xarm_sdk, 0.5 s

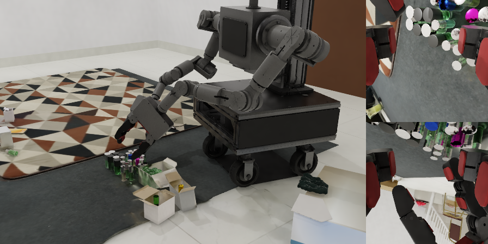R 540 -194 141, 59 61 -53, -79 56 -23, 106. L 571 -142 154, 43 -51 -74, -45 59 -67, 106. Camera 941 1679 947, -32 -88 -34, -94 34 0
right.set_servo_cartesian([540.3, -194.3, 140.7, -156.6, 54.8, -105.8])
right.set_gripper_position(850)
left.set_servo_cartesian([571.0, -141.5, 154.4, -137.8, 1.4, -141.2])
left.set_gripper_position(850)

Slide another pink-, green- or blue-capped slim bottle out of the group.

right.set_servo_cartesian([540.4, -194.3, 140.9, -156.7, 54.9, -105.9])
left.set_servo_cartesian([572.9, -144.8, 150.8, -137.7, 1.3, -141.2])
